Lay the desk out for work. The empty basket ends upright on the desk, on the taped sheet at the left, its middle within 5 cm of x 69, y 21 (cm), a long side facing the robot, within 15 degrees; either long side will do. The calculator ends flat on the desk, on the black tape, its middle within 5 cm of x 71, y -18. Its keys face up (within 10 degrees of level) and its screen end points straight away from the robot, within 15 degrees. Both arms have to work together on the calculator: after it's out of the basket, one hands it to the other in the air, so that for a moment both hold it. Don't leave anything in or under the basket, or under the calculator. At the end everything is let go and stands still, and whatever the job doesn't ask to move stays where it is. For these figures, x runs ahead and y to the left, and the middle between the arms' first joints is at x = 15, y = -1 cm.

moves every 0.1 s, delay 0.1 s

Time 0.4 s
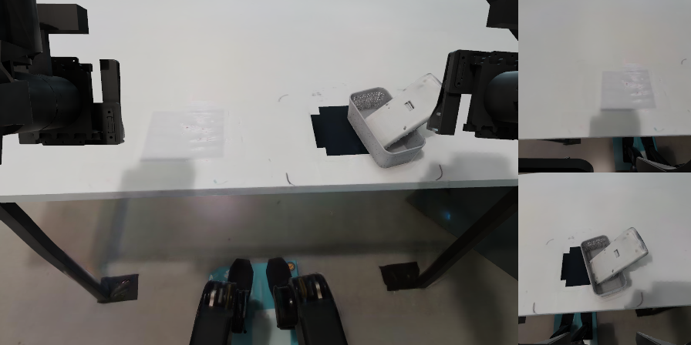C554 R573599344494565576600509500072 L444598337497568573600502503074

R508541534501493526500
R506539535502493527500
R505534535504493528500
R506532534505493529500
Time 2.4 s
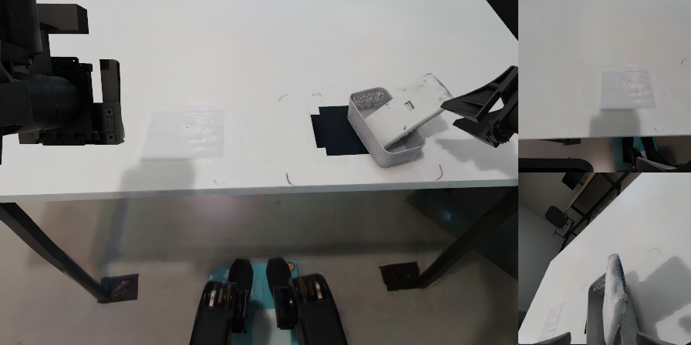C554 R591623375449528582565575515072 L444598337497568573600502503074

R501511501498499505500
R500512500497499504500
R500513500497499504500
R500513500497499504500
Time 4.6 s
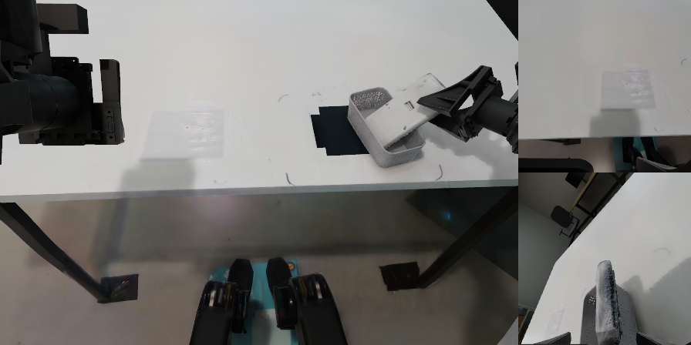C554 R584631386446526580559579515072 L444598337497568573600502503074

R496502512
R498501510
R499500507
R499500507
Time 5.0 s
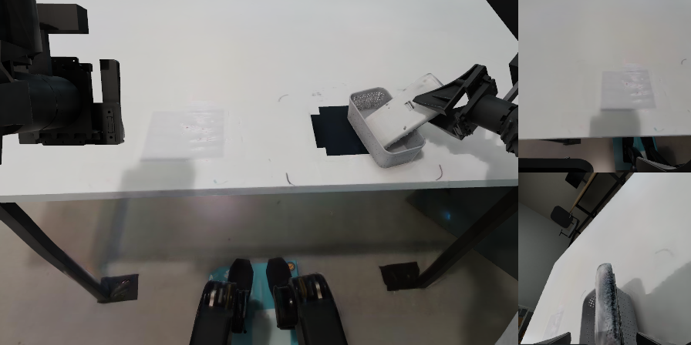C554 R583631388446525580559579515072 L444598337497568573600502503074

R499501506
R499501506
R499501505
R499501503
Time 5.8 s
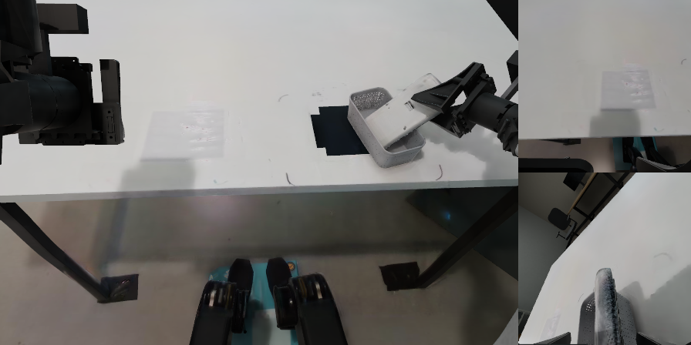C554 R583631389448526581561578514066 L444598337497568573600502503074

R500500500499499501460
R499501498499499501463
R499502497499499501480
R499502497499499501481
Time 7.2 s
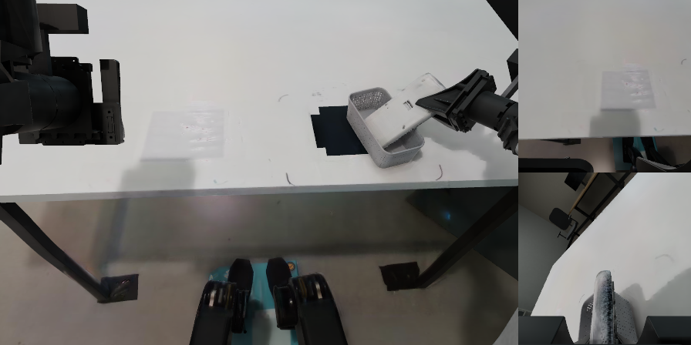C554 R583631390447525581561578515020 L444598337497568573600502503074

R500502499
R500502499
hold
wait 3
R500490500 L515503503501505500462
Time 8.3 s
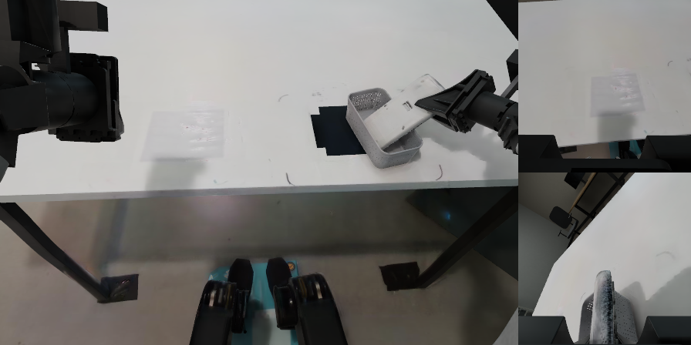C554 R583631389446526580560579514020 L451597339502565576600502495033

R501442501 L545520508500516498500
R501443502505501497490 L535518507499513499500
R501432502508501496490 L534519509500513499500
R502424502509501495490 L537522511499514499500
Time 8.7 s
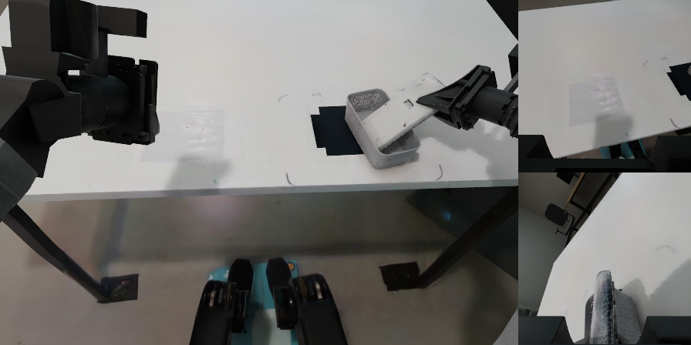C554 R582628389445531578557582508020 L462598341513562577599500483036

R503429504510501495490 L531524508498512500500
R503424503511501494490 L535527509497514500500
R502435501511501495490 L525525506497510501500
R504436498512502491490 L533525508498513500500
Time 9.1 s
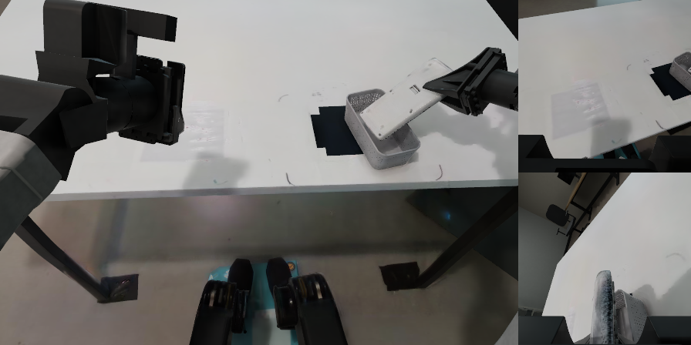C554 R583619389445531578557582508020 L471600343522559577596500472036

R507435495514502487490 L540527509498515500500
R509431493516502484490 L546529510498518500500
R509433495517502484490 L537528508497515501500
R511437494518503483490 L537528507498515501500
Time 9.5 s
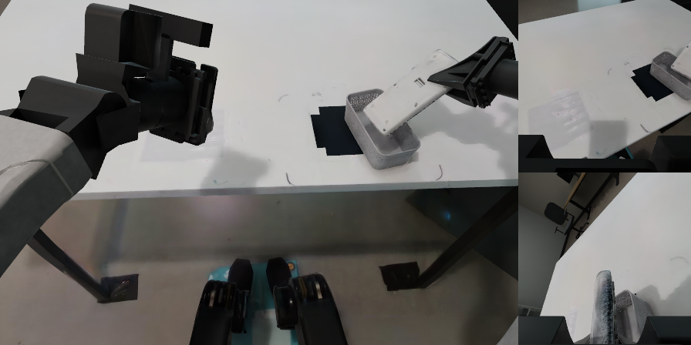C554 R583613388446532578561579509020 L482602346533557575592500460036

R513444493518503481490 L539526508499515501500
R515448492518504480490 L547527509500518501500
R513453494517504483490 L538527506498515501500
R513455493517504482490 L538525507499515501500
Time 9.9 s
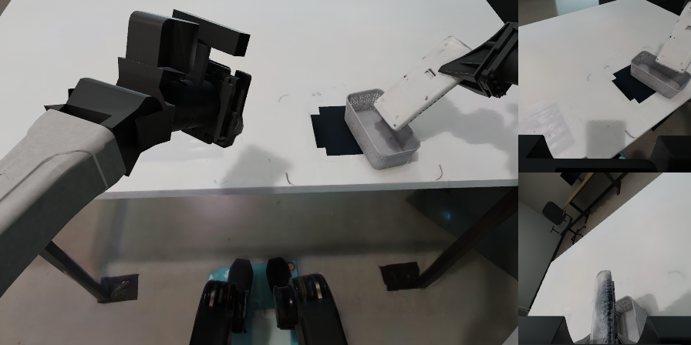C554 R585607386450531581569571515020 L493606349543556570585500448036

R513459491516503481490 L539521508500515500500
R514462490517504480490 L547520510502518499500
R513463492515503483490 L539516508501515499500
R513462491516504482490 L540513509502515499500
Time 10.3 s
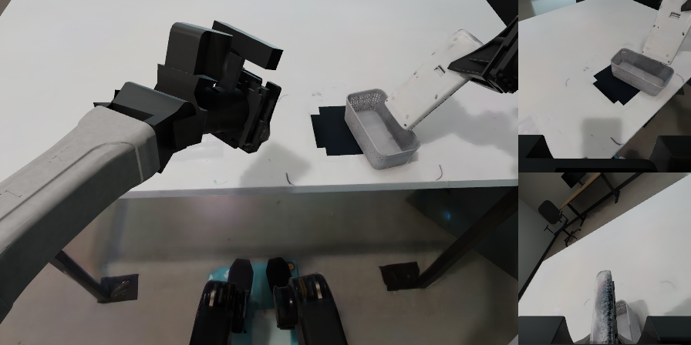C554 R587604384454531583576561519020 L503612351552556564577500437036

R514460493517504481490 L542510510503516499500
R514459490518504479490 L549512512504518499500
R513457493518503481490 L540514507502516499500
R514455494519503480490 L540517506501516500500
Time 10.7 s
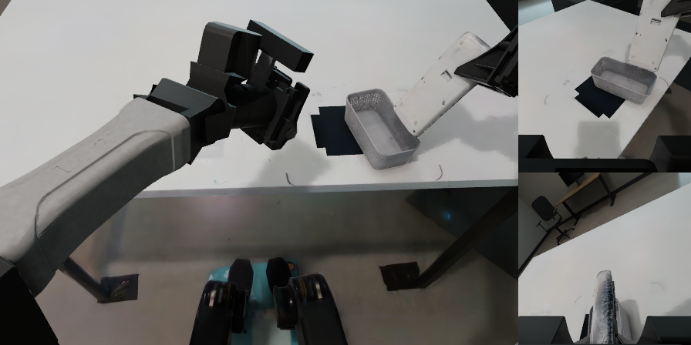C554 R589604381458532585582553521019 L515613354562553558568501427036

R515455494520504479490 L541517507502516500500
R516456493520504478490 L548516509503518499500
R515456495519504480490 L540517505502516500500
R516453497520504480490 L539519504501516500500
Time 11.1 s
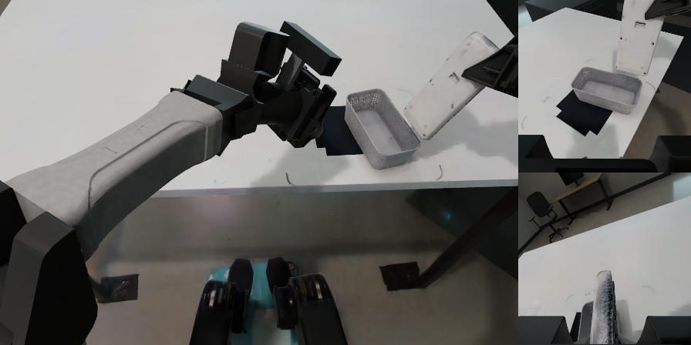C554 R591602378462532587588542523019 L526615357570550551557503418036

R516453497520504480490 L541520505501516500500
R516454495521504479490 L547520507502518500500
R514454496519503481490 L539521503501515500500
R513454497519503482490 L539525501500513501500
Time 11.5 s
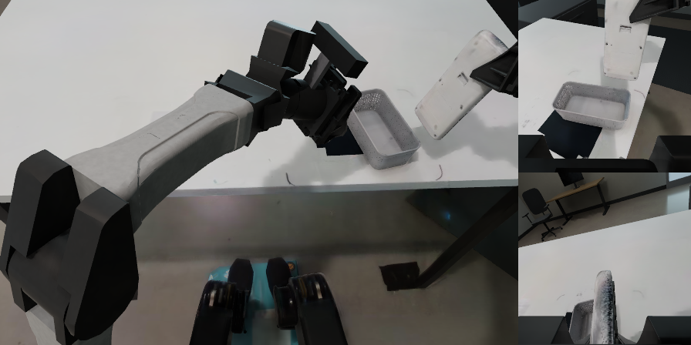C554 R594601376465530589591532525019 L538617360577548542546505411036

R512454498518503483490 L539527501499512501500
R512455497518504483490 L545527504500512501500
R511455498517504484490 L536528500498510502500
R510456499516503486490 L531532498497507503500
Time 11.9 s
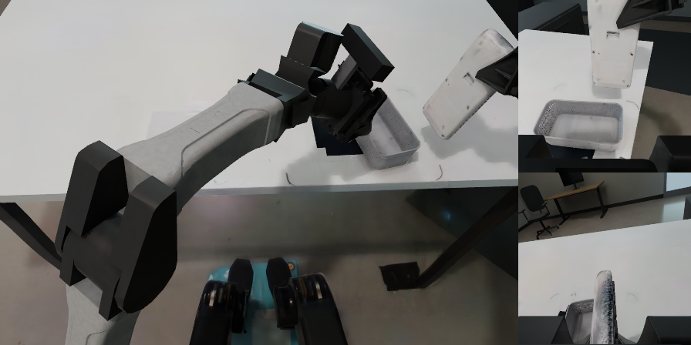C554 R595600375467529590593525526019 L549620363582545536537507407036

R509456500516503488490 L526533497496505503500
R509458501515503489490 L524532498496503503500
R508458500515503490490 L522533498495503504500
R507457500514503490490 L519532498495502504500
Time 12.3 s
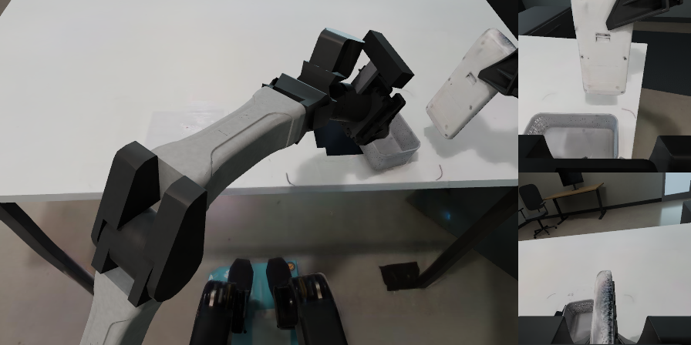C554 R596599375468528591594522526019 L558623364584544533533508406036

R506460500513502491490 L515531498495501504500
R505470501510502493490 L511532496495500505500
R504483503506501496490 L509532497494500505500
R503494504502501498490 L509532498494499505500
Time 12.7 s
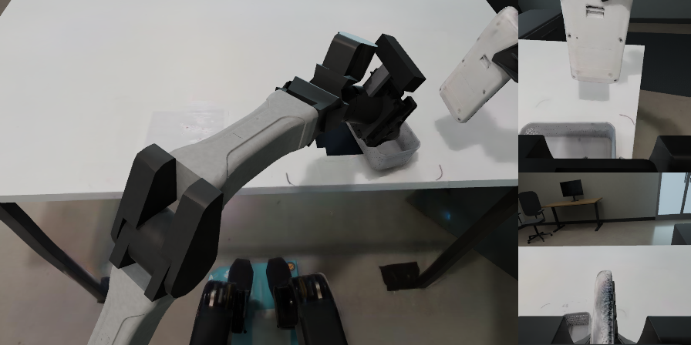C554 R597590374472520594596511526019 L562624364585543532531509405036

R502499503 L509532498494499505500
R501500503 L508534497494499506500
R500500502 L506533496493499506500
R500502502 L503533495493499506500
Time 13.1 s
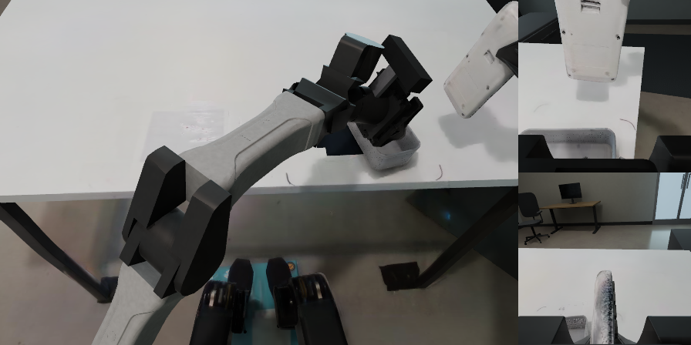C554 R598588374473519594596509526019 L565624365585542532530510405036

R500504502 L500532495493499506500
R499506501 L499532495493499506500
R499506501 L499532495493499506500
R499507501 L499532495493499506500
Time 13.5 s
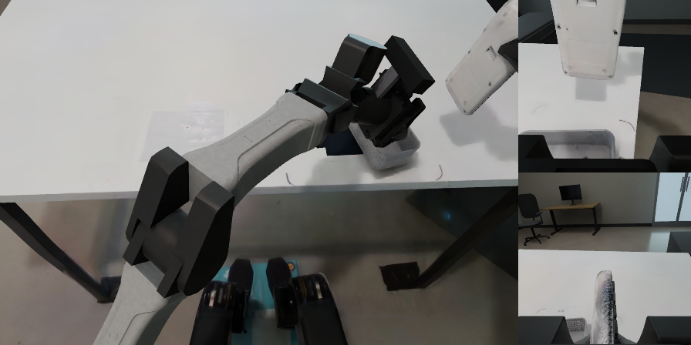C554 R598587375473518595596508526019 L566625365585542531530510405036

R500507501 L499529495493499505500
R500507501 L499522495494499504500
R500505500 L500510497497499502500
R499503499
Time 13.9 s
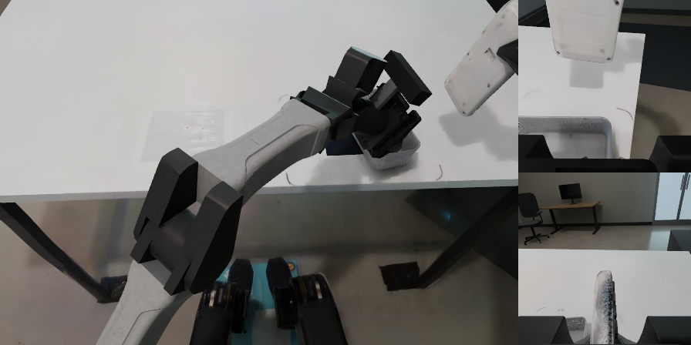C554 R598588375473519594596509526019 L565633364582548530531506405036

R500502499 L501496500
R500501499 L500496501
L500496501
L500496501
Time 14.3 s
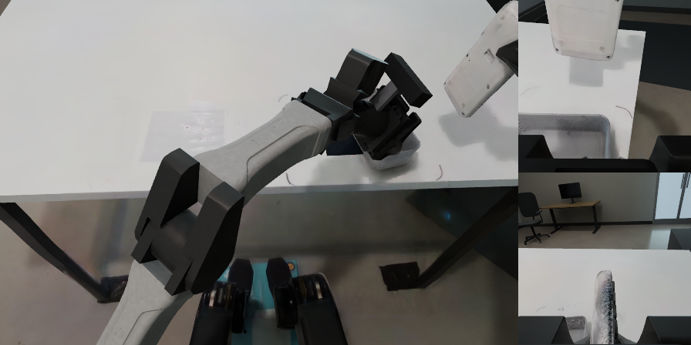C554 R598589375473520594596510525019 L565633364582549530531505405036

L500496501
L500497501
L500497501
L500497501
L500497501
L500497501
L500497501
L500497501
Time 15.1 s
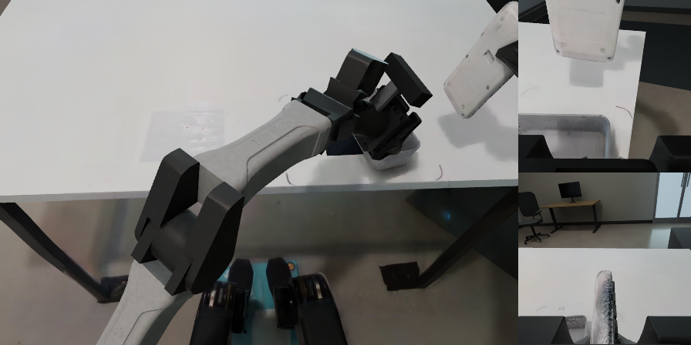C554 R598589375473520594596510525019 L566633364582549530531505405036

L500498500
L500498500
L500498500
L500496500
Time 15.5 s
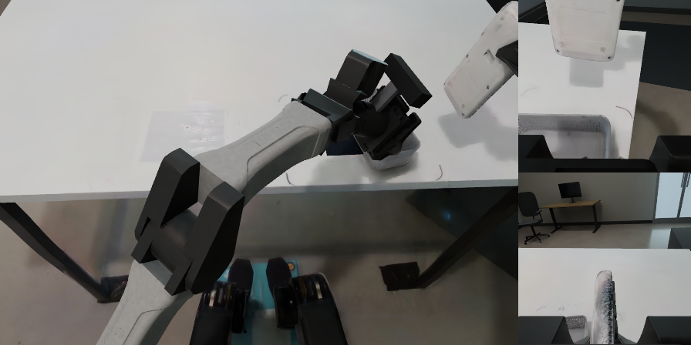C554 R598589375473520594596510525019 L566634364582549530531505405036

L500496500
L510499503500499499500
L521502506500497499500
L526509507500496499500
L525523504499497501500
L518538500495497504500
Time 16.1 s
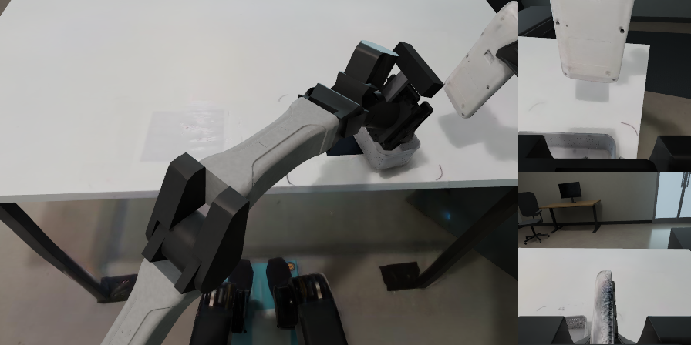C554 R598589375473520594596510525019 L571628366584543534533508406036

L513541503495497505500
L508533505496497504500
L504526503496498503500
L503522501497499503500
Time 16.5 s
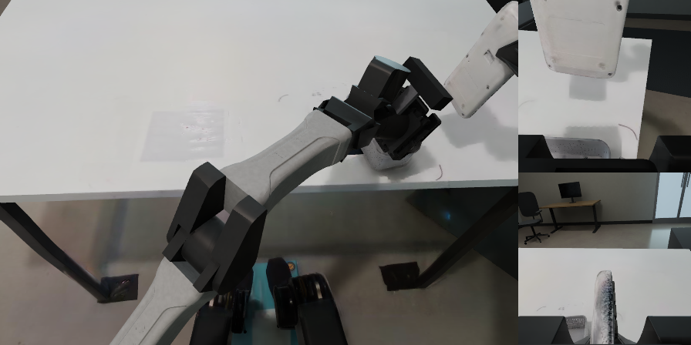C554 R598589375473520594596510525019 L575636367583545534535507407036

L504522500497499503500
L505525500497500503500
L505528500497500503500
L505528499497500503500
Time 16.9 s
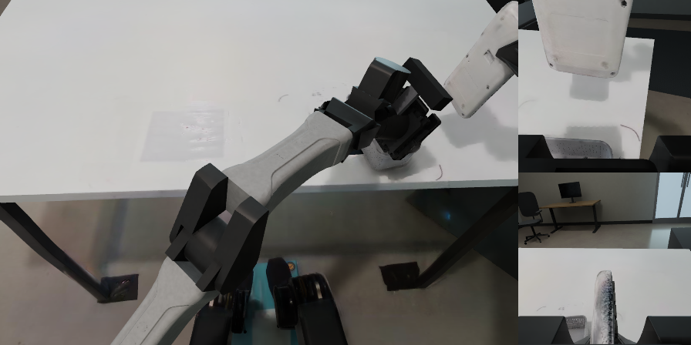C554 R598589375473520594596510525019 L576637367582545535535507407036

L504524498497500503500
L504519498497500502500
L504517499498500502500
L503517499
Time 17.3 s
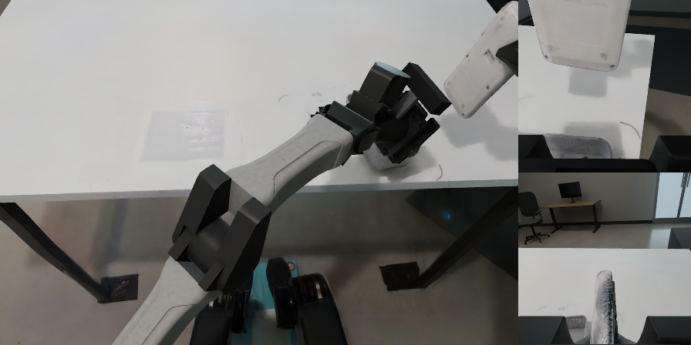C554 R598589375473520594596510525019 L576639367582546534535507407036

L503517499
L502516498498500502500
L502511499
L501504499
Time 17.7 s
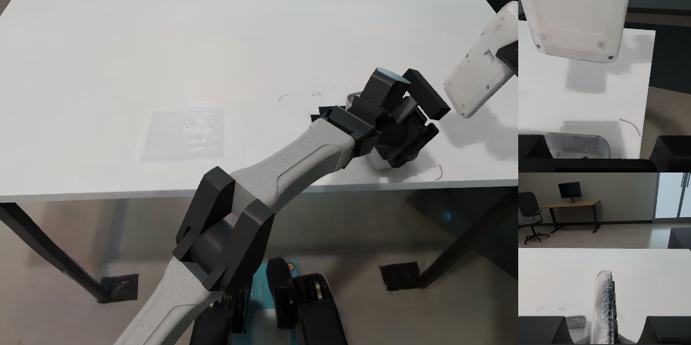C554 R598589375473520594596510525019 L577643367581547534535506407036

hold
L499496500
L499496500
L499497500
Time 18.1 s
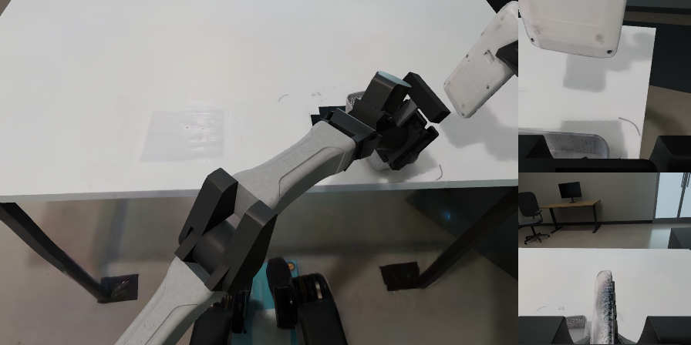C554 R598589375473520594596510526019 L577644367581548534535506407036

L498498500
L498500499
hold
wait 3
L499500500499500500465
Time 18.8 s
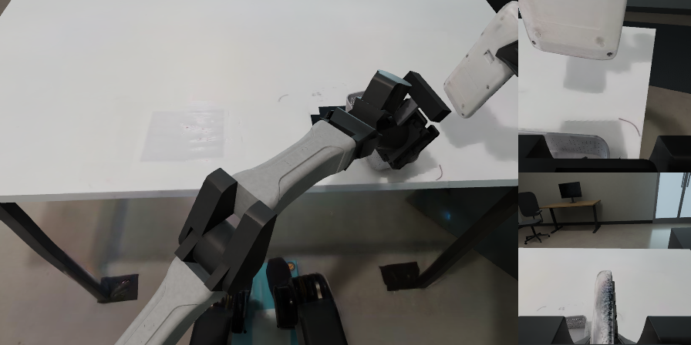C554 R598589375473520594596510526019 L577644367581548534535506407036

L499500499499500500465
L499499500500500500478
hold
hold
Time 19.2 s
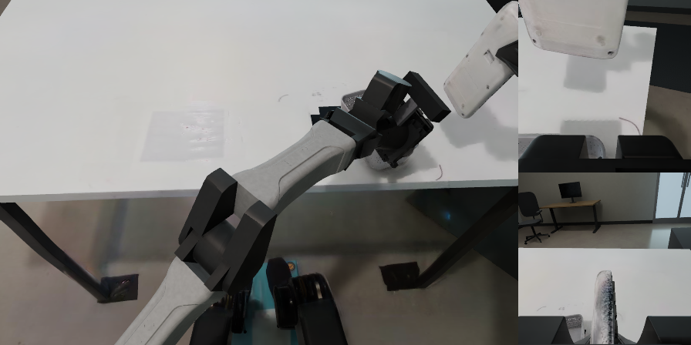C554 R598589375473520594596510526019 L577644367581548534536506407003

hold
L496488499500499500498
L493477499500498500498
L487463499500496500498
L483450499500494500498
L484446499500494499498
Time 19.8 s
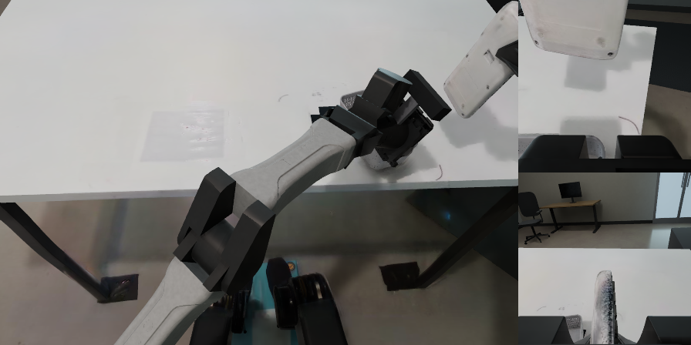C554 R598589375473520594596510526019 L576642366580550534536505407003

L475446504502491498498
L467447510503487497499
L461449513504485497499
R496501500502498498490 L456455521506483496499
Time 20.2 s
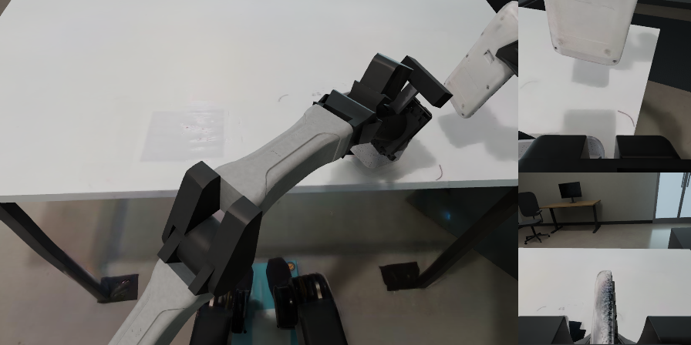C554 R598589375473520594596510526019 L569634364576554537543502410002

R493502500503497496490 L454464526507482495499
R491503500505495494490 L453472527508481495499
R492503500505496494490 L469474525509485495499
R487505499506494492490 L471471525510485494499
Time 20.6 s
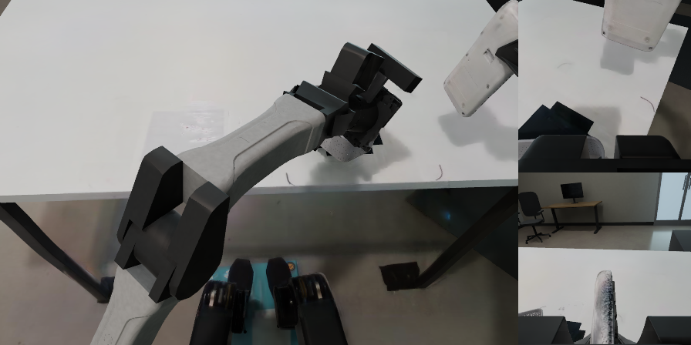C554 R597589375472519594596508527019 L554632367567557548557502418002

R483505498507493490490 L470467525511485493499
R479505498509491488490 L462466524510483494499
R482500497509493489490 L470463524511486493499
R482495496511492488490 L467462527511485493499
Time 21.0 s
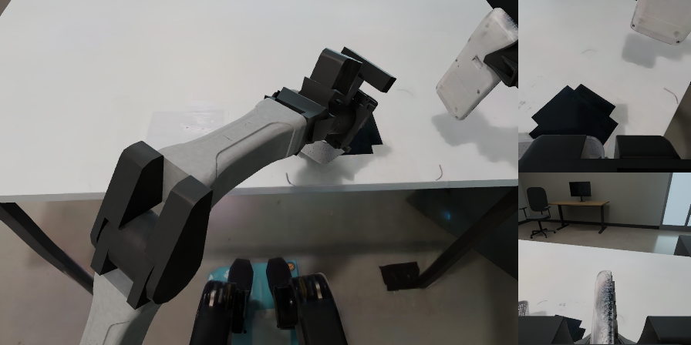C554 R594593376467518593594502533019 L544634369559558556567503426002

R481491495513492486490 L465465526511485494499
R479490494514490484490 L459470525510483495499
R482490494512492487490 L468471522510486495499
R481491495512492487490 L466471523510486495499
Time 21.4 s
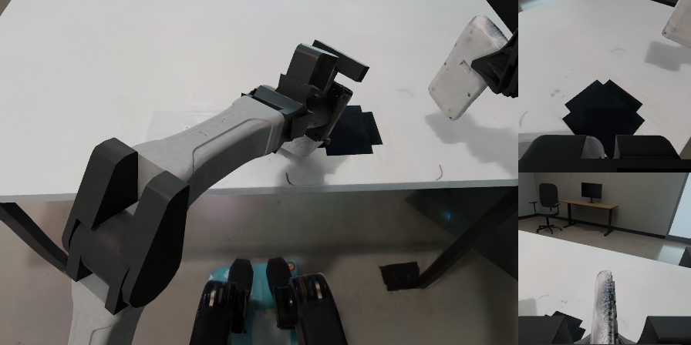C554 R590594376462516591591491540019 L533632373551556565577505436002

R481493495513492486490 L464470523510485495499
R478494494514491485490 L458471523510483496499
R481493494512492488490 L467470521510486496499
R482492494512492487490 L465470522510485496499
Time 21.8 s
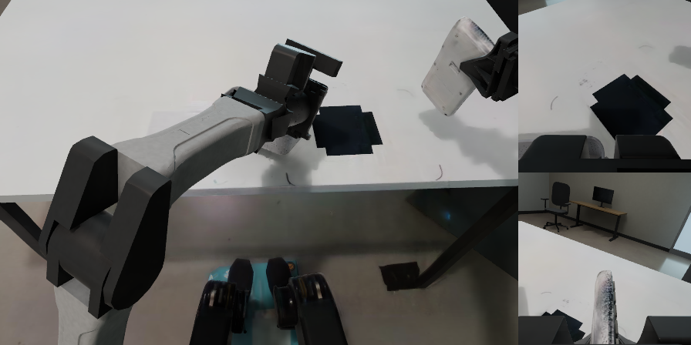C554 R585595376456513589587480546019 L522633377541556572585506447002

R482491494513492486490 L463471522510485496499
R479493494514491485490 L457473522509483496499
R481494493512492488490 L465473520509486497499
R481495493513492488490 L463473521510485497499
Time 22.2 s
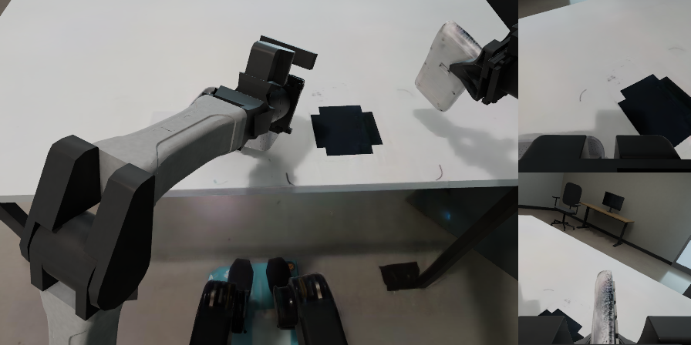C554 R581596376451512586581468550019 L512632380530556577591507459002

R481494493514492487490 L462473520510485497499
R479495493515491485490 L457474520509483497499
R482492493513493488490 L465473519509486497499
R481492493514492487490 L462475519509486498499
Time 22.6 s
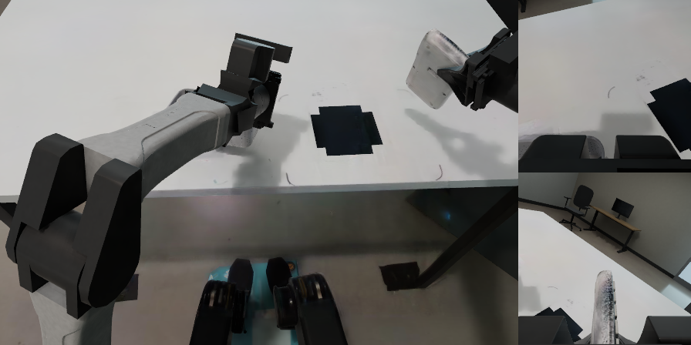C554 R577598376445510583573458554019 L501633383519555581596507472002

R480493493516492487490 L461478518509485498499
R478495493517491486490 L459480518509484498499
R473498493518489484490 L457489519509484498499
R471498493521488483490 L458497519509484498499
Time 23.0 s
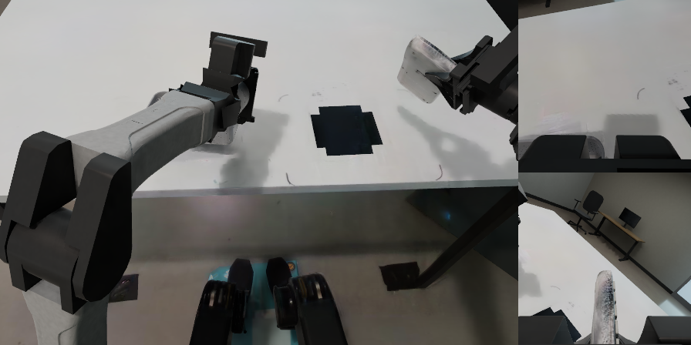C554 R572599375440508579565447555019 L490634386507555583599508486002

R478496494518491486490 L470495516509488498499
R477500494519490485490 L478501514509491498499
R476502495521490484490 L485507515509493499499
R471506495523488483490 L487513514508494499499
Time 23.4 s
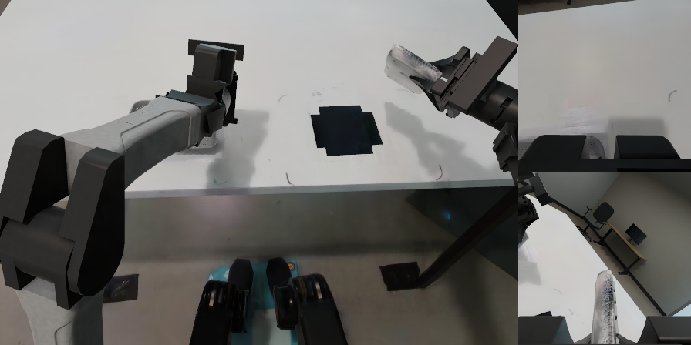C554 R565600375433505574552432552019 L481638388498554584600508497002

R468512495523487483490 L485516515507494499499
R468515497523486483490 L488511516507495499499
R470518497524487484490 L490508514506496499499
R470517496525487484490 L494505512505497500499
